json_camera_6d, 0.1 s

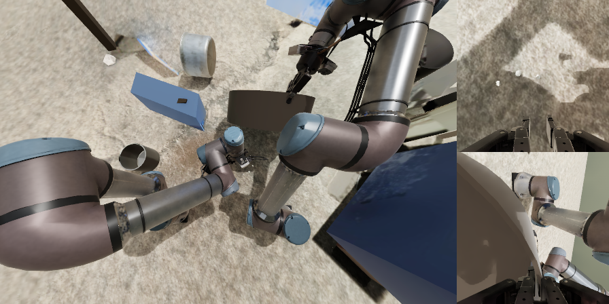R 229 -202 502, -44 86 27, -5 28 -96, 6. L 53 55 774, 11 38 92, -87 49 -10, 25. Camera 837, -4 -26 -97
{"right": {"position": [0.229, -0.202, 0.502], "rotation": [0.896, 0.436, 0.085, -0.046, 0.281, -0.959], "gripper": 0.006}, "left": {"position": [0.053, 0.055, 0.774], "rotation": [0.484, 0.789, -0.379, -0.869, 0.486, -0.097], "gripper": 0.025}}

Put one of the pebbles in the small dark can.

{"right": {"position": [0.229, -0.203, 0.505], "rotation": [0.895, 0.438, 0.085, -0.047, 0.281, -0.958], "gripper": 0.000}, "left": {"position": [0.087, 0.116, 0.793], "rotation": [0.293, 0.919, -0.262, -0.955, 0.293, -0.039], "gripper": 0.026}}
